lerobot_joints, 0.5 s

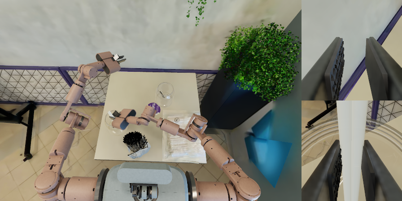R joints -28 113 21 -53 46 45 13, 454 267 171, 34 72 -60, 87 -49 -10, 17. L joints -156 -85 124 -52 -54 48 44, 826 209 352, 70 -56 -45, -72 -59 -37, 18. Camera -4 -17 1239, 49 2 -87, 3 -100 0
{"right_j1.pos": -27.7, "right_j2.pos": 112.9, "right_j3.pos": 20.5, "right_j4.pos": -53.2, "right_j5.pos": 45.9, "right_j6.pos": 44.7, "right_j7.pos": 12.8, "right_grip.pos": 21, "left_j1.pos": -156.1, "left_j2.pos": -84.6, "left_j3.pos": 123.9, "left_j4.pos": -51.8, "left_j5.pos": -53.5, "left_j6.pos": 48.3, "left_j7.pos": 43.9, "left_grip.pos": 22}

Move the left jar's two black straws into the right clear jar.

{"right_j1.pos": -27.7, "right_j2.pos": 112.9, "right_j3.pos": 20.5, "right_j4.pos": -53.2, "right_j5.pos": 45.9, "right_j6.pos": 44.7, "right_j7.pos": 12.8, "right_grip.pos": 41, "left_j1.pos": -155.0, "left_j2.pos": -84.5, "left_j3.pos": 124.4, "left_j4.pos": -53.6, "left_j5.pos": -52.2, "left_j6.pos": 48.1, "left_j7.pos": 42.3, "left_grip.pos": 22}
